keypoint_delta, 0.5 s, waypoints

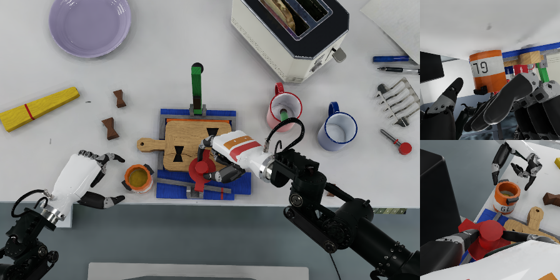R -16 1144 201, -78 56 -29, -39 -7 92, 26, tips -50 108 195, -57 156 213, -54 106 159, -75 108 152, -95 111 146. L -197 1215 191, 93 37 5, 2 -18 98, 72, tips 32 91 188, 35 192 196, 42 129 142, 58 138 132, 77 145 123. Camera 1260, 0 97 22, 100 0 0

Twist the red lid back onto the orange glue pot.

R430503521507499494521502444i500500500 L500500500500501496500499505t500500500i500500500r500500500
